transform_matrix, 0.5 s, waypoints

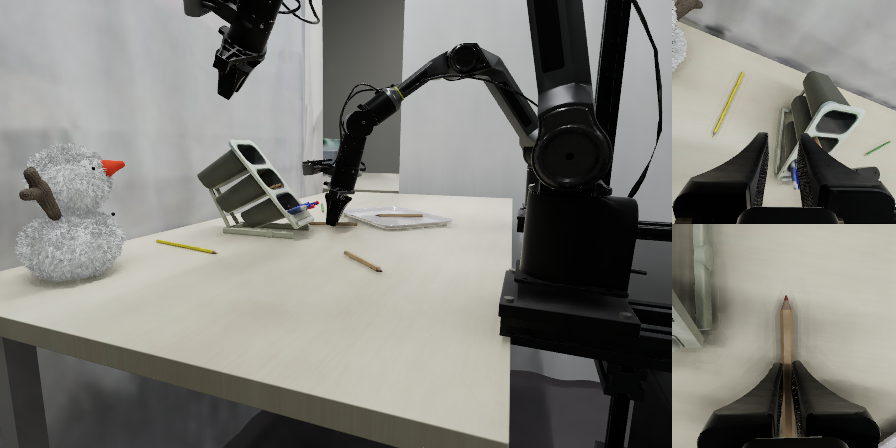R 440 -106 17, 27 5 -96, 20 -98 0, 7. L 490 187 281, 62 -29 -73, 13 -88 46, 24. Camera 43 771 181, 40 -90 -18, -91 -40 0
right matrix: 0.942 0.202 0.268 0.440 0.195 -0.979 0.051 -0.106 0.273 0.004 -0.962 0.017; gripper: 0.007
left matrix: 0.771 0.134 0.622 0.490 0.383 -0.878 -0.286 0.187 0.508 0.459 -0.729 0.281; gripper: 0.024

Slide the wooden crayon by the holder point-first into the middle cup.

right matrix: 0.945 0.198 0.259 0.439 0.190 -0.980 0.056 -0.101 0.265 -0.003 -0.964 0.015; gripper: 0.024
left matrix: 0.775 0.132 0.618 0.491 0.380 -0.878 -0.290 0.188 0.505 0.460 -0.731 0.281
